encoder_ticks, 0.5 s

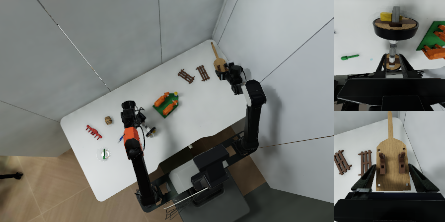R joints -17 125 -51 -39 7 0, 476 -448 70, 77 -12 -63, -20 -98 -6, 80. L joints -15 141 -122 70 -12 -32, 398 177 77, -11 -20 -97, 30 -94 16, 31. Camera 119 148 1462, 20 -10 -98, -46 -89 0
1859,3467,1467,1601,2125,2049,80,1878,3654,655,2842,1908,1687,31

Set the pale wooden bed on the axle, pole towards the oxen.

1918,3353,1470,1697,2090,2136,39,1876,3646,668,2832,1906,1687,32
